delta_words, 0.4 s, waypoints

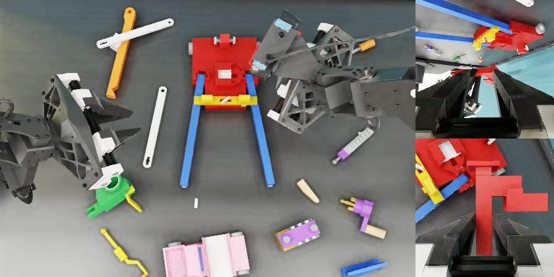R 114 685 302, -32 80 51, 50 -31 81, 16. L -123 643 203, 63 71 32, -46 1 89, 23. Camera 780, -1 96 27, 100 1 0

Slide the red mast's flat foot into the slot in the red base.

R left 10 up 18 away 5 tipaway 7 ccw 18 tipright 2 close 16 L right 0 tipaway 0 open 1
